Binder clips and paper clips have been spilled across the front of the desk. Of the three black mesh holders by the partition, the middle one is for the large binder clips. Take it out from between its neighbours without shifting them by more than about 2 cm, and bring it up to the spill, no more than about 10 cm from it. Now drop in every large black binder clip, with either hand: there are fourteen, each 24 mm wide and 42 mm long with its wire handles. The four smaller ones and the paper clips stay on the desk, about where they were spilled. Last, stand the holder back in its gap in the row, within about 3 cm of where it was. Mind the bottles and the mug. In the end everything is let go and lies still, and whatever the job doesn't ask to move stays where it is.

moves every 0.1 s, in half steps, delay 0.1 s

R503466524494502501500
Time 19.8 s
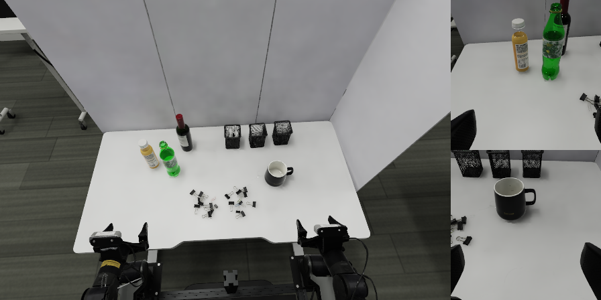C558 R573707309488547587599501513100 L423698301495547588600505503100

R508434549488502504500
R504402593483502503500
R502390628484504501500
R493408655486506500500
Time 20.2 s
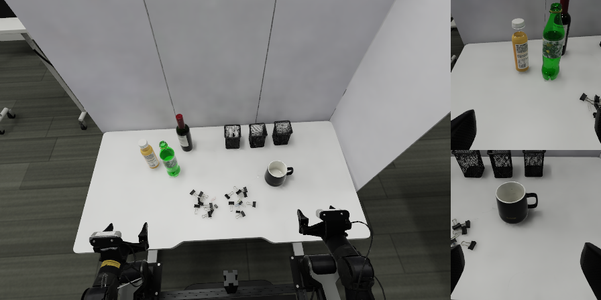C558 R573698317486555582599505513100 L423698301495547588600505503100

R485428670486504500500
R472458675487504498500
R465478678488502497500
R452504676488500497500
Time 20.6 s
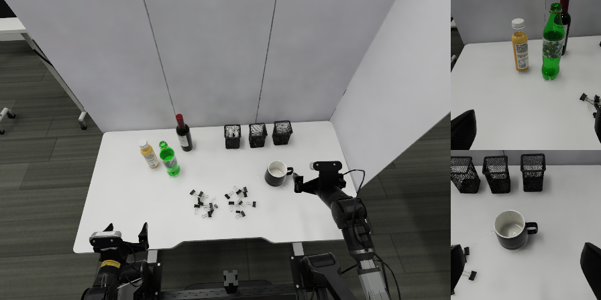C558 R570688344488564576599506511100 L423698301495547588600505503100

R447520672491500496500
R440542665491498496500
R436554657493498495500
R431570647493498495500
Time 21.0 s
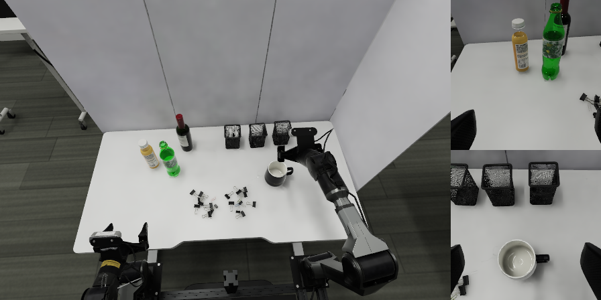C558 R559696375489573568599504512100 L423698301495547588600505503100

R428582640493498495500
R426596629493496495500
R425604620496496495500
R431606611498496496500
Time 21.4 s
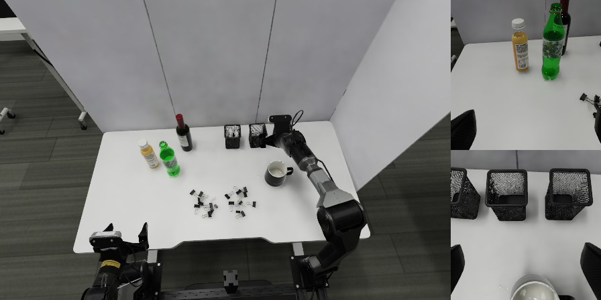C558 R547714395490578562599502513100 L423698301495547588600505503100

R438602605498496496500
R458576593
R475554582
R490522554
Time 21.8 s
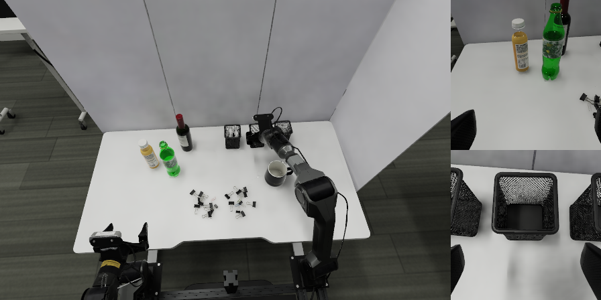C558 R539730409490580559599501515100 L423698301495547588600505503100

R498502530
R503492514
R502488511
R503488509
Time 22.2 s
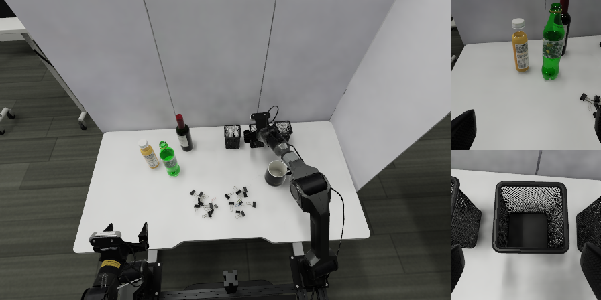C558 R537732412490580560599501515100 L423698301495547588600505503100

R503490509
R504496505
hold
hold
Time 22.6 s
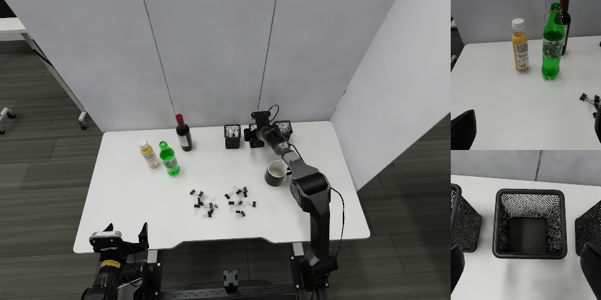C558 R538731414490578561599501515100 L423698301495547588600505503100

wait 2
R505512513500502500500
R511520527500504500500
R511530534
R508532535500504500500
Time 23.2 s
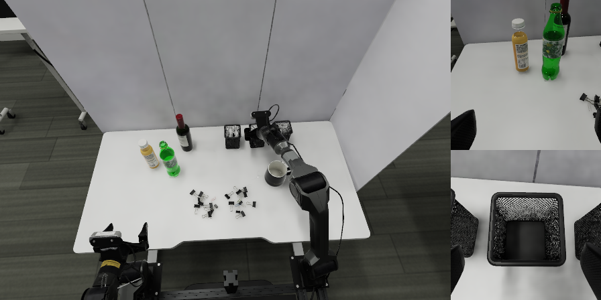C558 R538733416490578561599501514100 L423698301495547588600505503100

R503540538
R498546542
R497542537
R496532527
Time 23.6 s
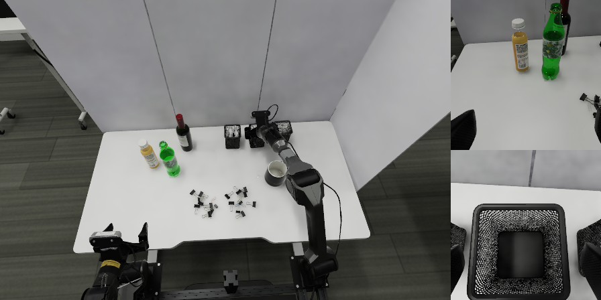C558 R539742423492579561599501513100 L423698301495547588600505503100

R496516517
R498504511
R498498506502500501460
R498498503502500501460
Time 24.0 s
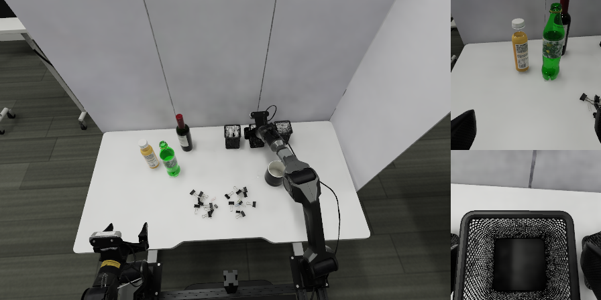C558 R539744425492579561599500513086 L423698301495547588600505503100

R497498501501500503460
R497498501501502503470
R497498501501502503470
R497498501501500503470
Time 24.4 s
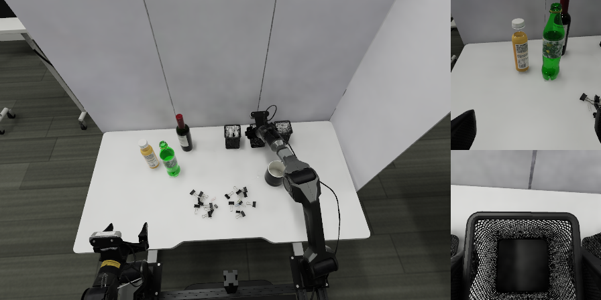C558 R539744425492578561599501513076 L423698301495547588600505503100

R497494501
R498488499
R498468499
R498446499
R501440498
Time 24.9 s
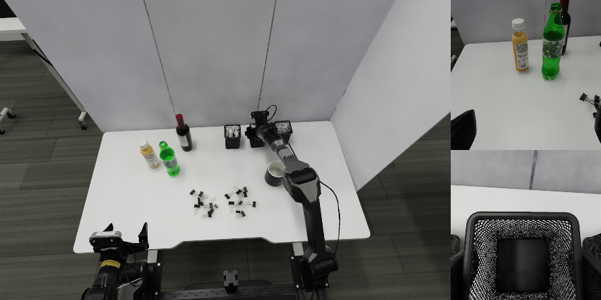C558 R539743425491579561599501513076 L423698301495547588600505503100

R501442498
R501456498
R501470498
R499480497
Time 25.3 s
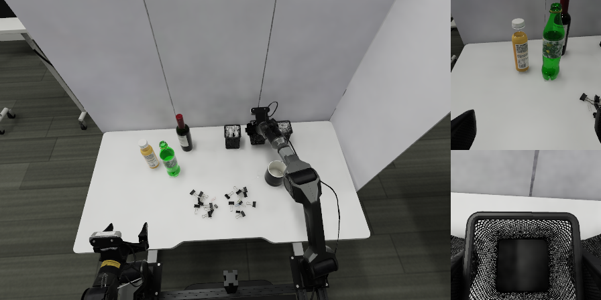C558 R539738426491579561599501513076 L423698301495547588600505503100

R501480498
R501480498
R501480498
R500482500
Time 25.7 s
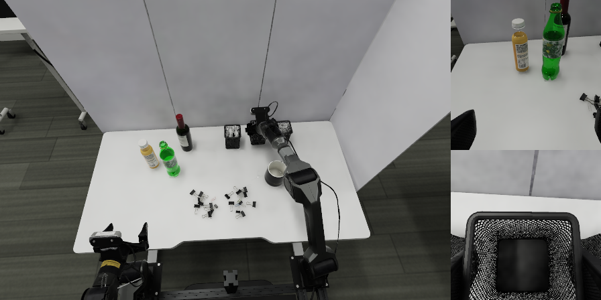C558 R539738425491579561599501513076 L423698301495547588600505503100

R500486500
R500494500
hold
hold
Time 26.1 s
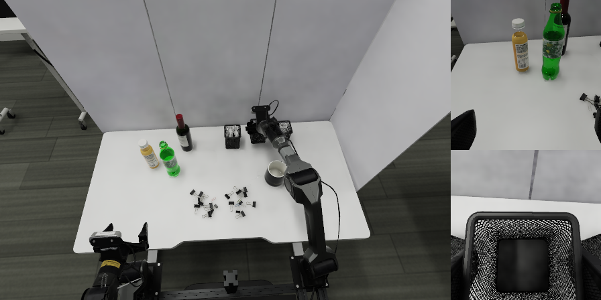C558 R539736426491578562599502513076 L423698301495547588600505503100

hold
R501500488
R503500478
R501498452
R500498437
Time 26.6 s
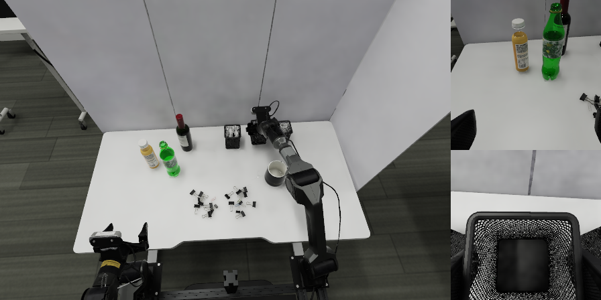C558 R540735422491579560599502513076 L423698301495547588600505503100

R495498429503496499490
R487498430503494499490
R479500432504490501490
R476502433503490499472
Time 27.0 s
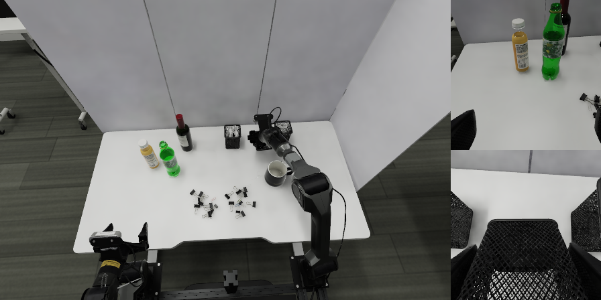C558 R540734410490579560599502514074 L423698301495547588600505503100

R451508427503480499472
R425510419500472500472
R397510424500464500490
R382510431500458500490
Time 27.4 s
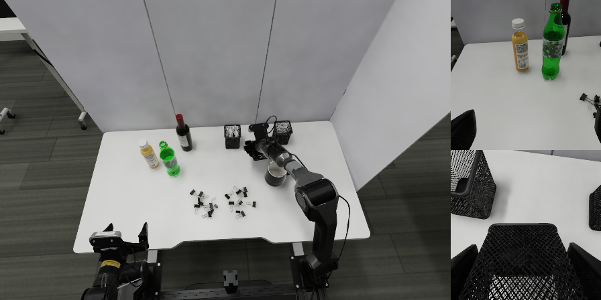C558 R531734398483579559596501527074 L423698301495547588600505503100

R377510432502456501490
R378510431502456501490
R388510430502460501490
R396510429502462501490
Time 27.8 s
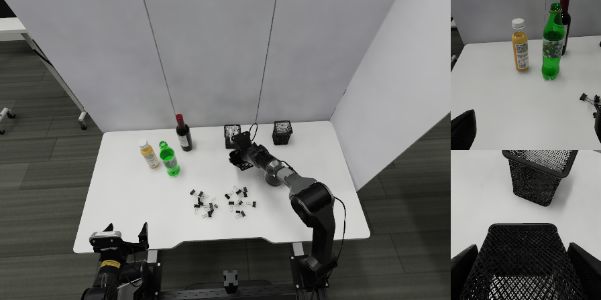C558 R511735388469579553587501549074 L423698301495547588600505503100

R417510438502468501490
R430508447503472499490
R459506467500484500490
R478506483500492500490
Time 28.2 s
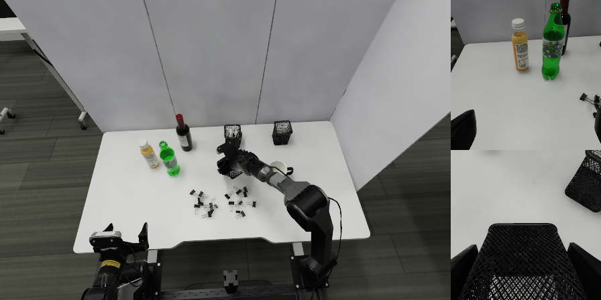C558 R500735380462579548579501561074 L423698301495547588600505503100

R491506492
R496506495
R498506496
R498506496
R499506497
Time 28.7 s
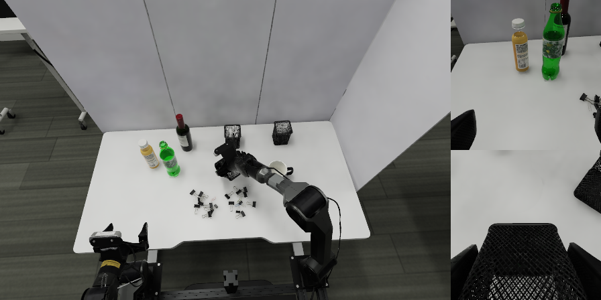C558 R499736379461579548578501563074 L423698301495547588600505503100

R498504499
hold
hold
hold
